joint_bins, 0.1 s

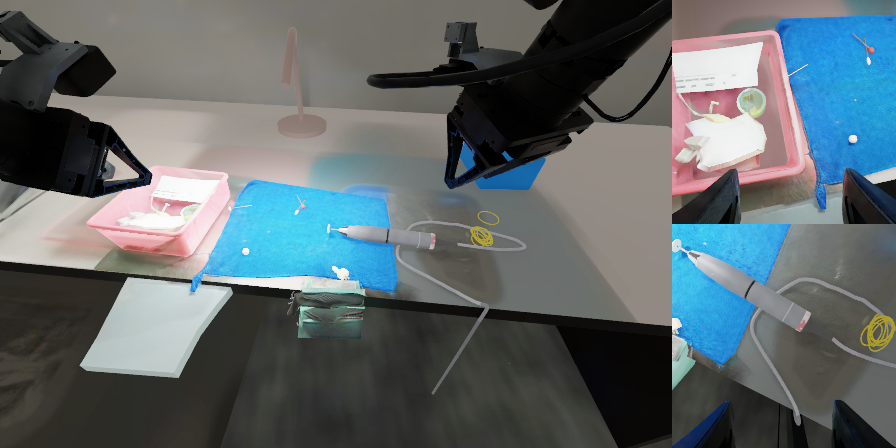R joints 30 79 69 -60 4 8, 269 -166 175, 33 12 -94, 36 -93 1, 48. L joints -13 57 42 -31 5 2, 283 227 168, 65 -24 -72, -32 -95 3, 52. Camera 0 -3 339, 75 -3 -67, -3 -100 2

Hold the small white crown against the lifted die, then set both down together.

132 131 127 132 128 130 103 124 128 122 138 127 127 111
